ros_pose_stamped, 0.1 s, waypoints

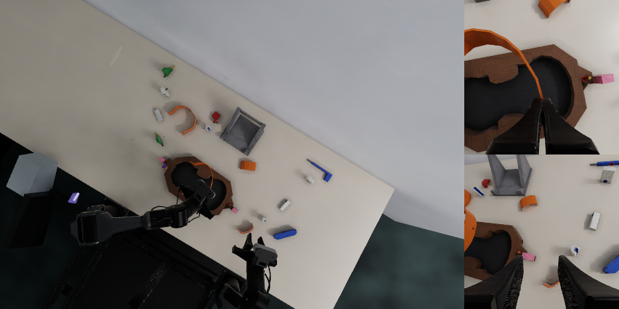R 251 -256 241, 59 29 -75, 13 -95 -27, 36. L 287 -19 159, 37 -14 -92, -27 -96 4, 2. Camera 399 -84 1314, 7 5 -100, 50 -86 -1
right_pose: {position: {x: 0.2512, y: -0.2564, z: 0.2407}, orientation: {x: -0.935, y: -0.021, z: -0.321, w: 0.150}}
right_gripper: {position: 0.0365}
left_pose: {position: {x: 0.2871, y: -0.0185, z: 0.1588}, orientation: {x: 0.971, y: -0.128, z: 0.195, w: 0.046}}
left_gripper: {position: 0.0024}

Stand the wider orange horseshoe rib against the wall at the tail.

right_pose: {position: {x: 0.2511, y: -0.2558, z: 0.2408}, orientation: {x: -0.935, y: -0.022, z: -0.321, w: 0.151}}
right_gripper: {position: 0.0371}
left_pose: {position: {x: 0.2684, y: -0.0460, z: 0.1581}, orientation: {x: 0.954, y: -0.210, z: 0.214, w: 0.029}}
left_gripper: {position: 0.0000}
